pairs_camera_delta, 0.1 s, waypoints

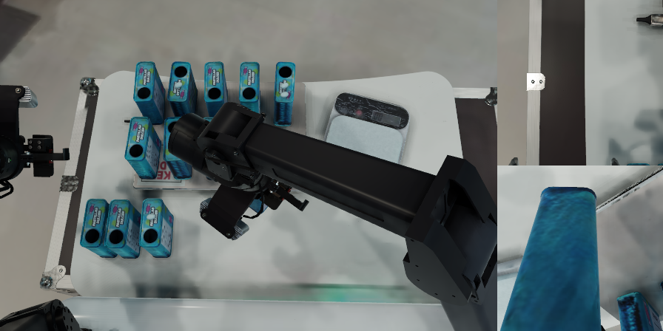R 30 17 772, 26 11 96, -78 -57 27, 35. L -337 -20 763, 4 -11 99, 100 1 -4, 44. Camera 872, -4 -36 -93

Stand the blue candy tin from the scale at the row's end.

R: position x=-108 y=+39 z=-12 rotation rx=-0.7 ry=-11.6 rz=-31.0 grip=-13 | L: position x=+1 y=+1 z=+0 rotation rx=+0.2 ry=+0.2 rz=+0.3 grip=-1
